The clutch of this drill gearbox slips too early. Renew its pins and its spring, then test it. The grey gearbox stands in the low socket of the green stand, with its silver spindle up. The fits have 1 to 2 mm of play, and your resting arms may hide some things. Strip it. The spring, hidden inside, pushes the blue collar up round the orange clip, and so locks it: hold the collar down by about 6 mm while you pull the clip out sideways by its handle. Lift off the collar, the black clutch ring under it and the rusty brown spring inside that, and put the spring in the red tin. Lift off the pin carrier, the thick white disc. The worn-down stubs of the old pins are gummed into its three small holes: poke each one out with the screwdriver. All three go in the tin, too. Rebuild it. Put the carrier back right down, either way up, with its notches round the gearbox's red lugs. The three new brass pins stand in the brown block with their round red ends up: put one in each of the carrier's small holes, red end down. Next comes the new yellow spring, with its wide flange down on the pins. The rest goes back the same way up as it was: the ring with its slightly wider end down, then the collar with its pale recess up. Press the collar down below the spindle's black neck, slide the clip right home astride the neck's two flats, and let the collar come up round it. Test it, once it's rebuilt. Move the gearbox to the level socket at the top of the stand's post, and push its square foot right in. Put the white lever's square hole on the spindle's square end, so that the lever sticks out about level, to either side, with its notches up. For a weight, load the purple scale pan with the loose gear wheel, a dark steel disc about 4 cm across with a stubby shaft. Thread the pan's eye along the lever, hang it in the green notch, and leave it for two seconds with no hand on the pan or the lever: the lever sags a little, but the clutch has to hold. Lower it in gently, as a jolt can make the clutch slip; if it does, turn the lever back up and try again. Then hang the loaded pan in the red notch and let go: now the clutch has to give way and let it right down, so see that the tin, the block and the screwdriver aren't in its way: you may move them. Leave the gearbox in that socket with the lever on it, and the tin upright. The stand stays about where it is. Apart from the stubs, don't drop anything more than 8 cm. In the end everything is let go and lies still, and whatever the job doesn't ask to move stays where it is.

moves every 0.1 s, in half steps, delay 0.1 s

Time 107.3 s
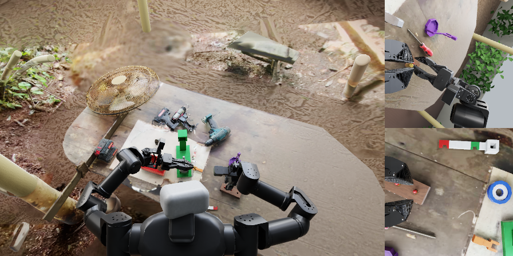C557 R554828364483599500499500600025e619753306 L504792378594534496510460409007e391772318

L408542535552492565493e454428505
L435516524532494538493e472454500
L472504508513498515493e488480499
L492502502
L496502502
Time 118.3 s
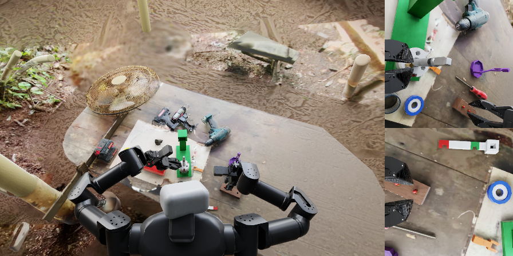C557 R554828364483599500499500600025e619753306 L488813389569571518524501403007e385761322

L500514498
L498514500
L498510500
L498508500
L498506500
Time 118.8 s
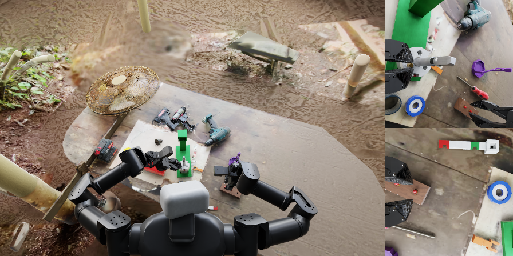C557 R554828364483599500499500600025e619753306 L488815389569571518524501403007e385762322

L498506500
L498506500
L498506500
hold
hold
hold
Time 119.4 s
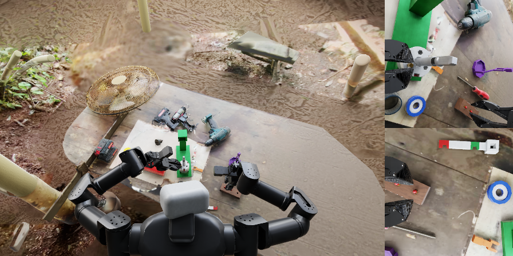C557 R554828364483599500499500600025e619753306 L488815389569571518524501403007e385762322

hold
L500500500500498502514
L500500500498498502506
L502496500
L502494502
L502496500
L502496500
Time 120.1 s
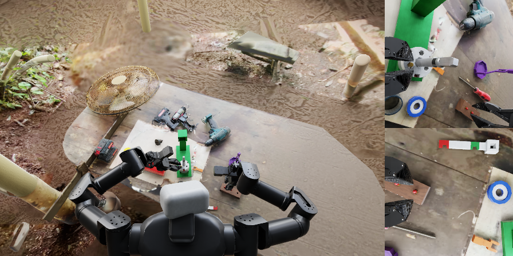C557 R554828364483599500499500600025e619753306 L488816389567572518525500403013e385762322

L486466495500502498505
L468436492502502498505
L472422502504500492500
L492424502501500484500
L502416502498502472500
L500404502496502466500
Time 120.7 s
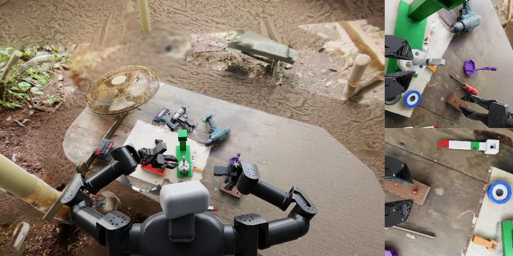C557 R554828364483599500499500600025e619753306 L485801388574565516523497403017e380757319

L494424506496500464500
L498444506498502464500
L500474502496502466500
L502484502496500466500
L502492500494502464500
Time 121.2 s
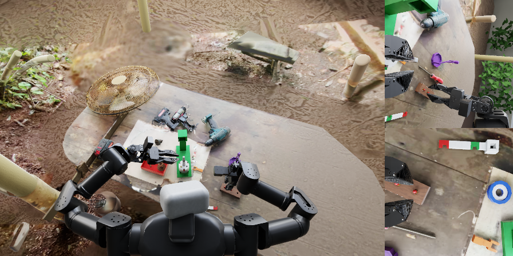C557 R554828364483599500499500600025e619753306 L486785388592538513519488402017e377758312

L502494502494502464500
L504492504494502464500
L506490502494502464500
L506490502494502464500
L506490502496502462500
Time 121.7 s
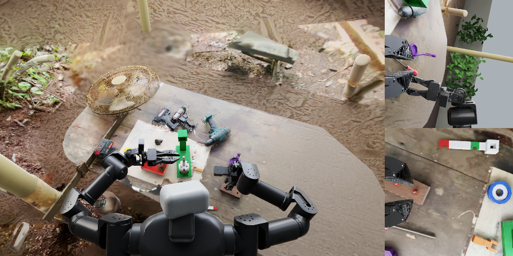C557 R554828364483599500499500600025e619753306 L487782388599508509511480403017e380767308

L506488502496502462500
L506490502494502464500
L506488504494502464500
L506488504496502462500
L506488504496502462500
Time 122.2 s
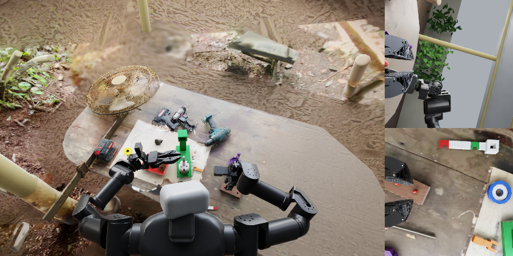C557 R554828364483599500499500600025e619753306 L489779388597475507501474403017e389779307

L504488504496502464500
L504486504496502464500
L504486506496502462500
L504492504497502478500
L502498504498500494500
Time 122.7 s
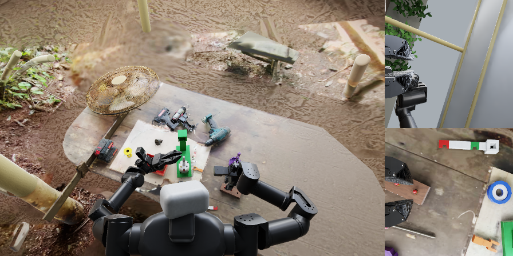C557 R554828364483599500499500600025e619754306 L490776389585447506490473404017e401789308

L498498502
L498496502
L498496502
L498496502
L498496500
L498496500
L498496500
L498496502
L498496502
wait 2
R500504500
R500508500
R500512498
R500512498
R500512498
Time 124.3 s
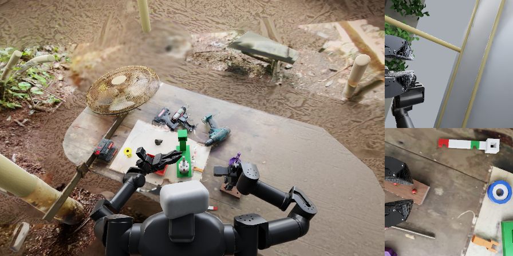C557 R554829364483599500499500600025e618754306 L490776389584446507490472405017e403789308

R500512498
R500512498
R500510498
R500510498
R500510500
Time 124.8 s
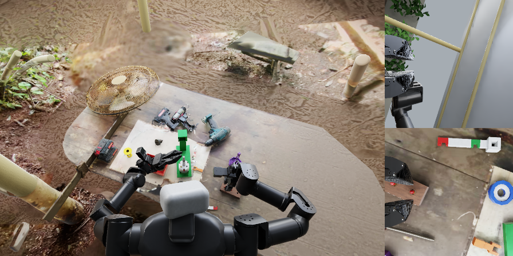C557 R553831364483599500499500600025e618755306 L490776389584446507490472405017e403789308

R500512500
R502512500
R502512498
R502508498
R502506498500500500475
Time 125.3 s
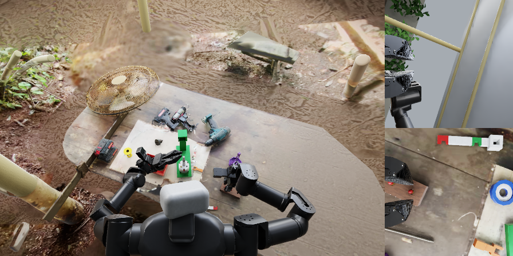C557 R553833364483599500499500600025e618756305 L490776389584446507490472405017e403789308

R502504500500502500475
R502502500500502500483
R502500500500500500494
R502500500500500500494
R502500500500500500494
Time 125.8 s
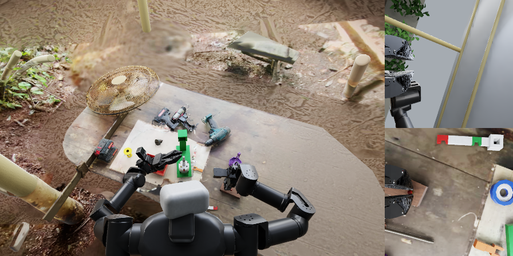C557 R553834364483599500499500600007e618756305 L490776389584446507490472405017e403789308

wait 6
R500488500
R500474500
R500466502
R500466502
R498454502
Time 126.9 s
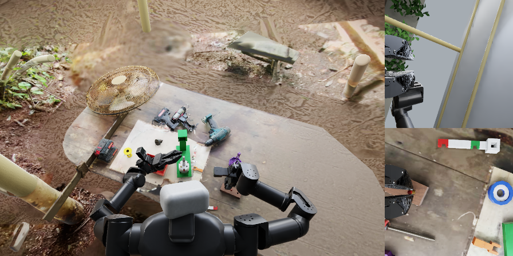C557 R553830364483599500499500600007e618754305 L490776389584446507490472405017e403789308

R498444502
R488454509501502510494
R481470511501504518494
R475476515500506528494
R469472516498506534494
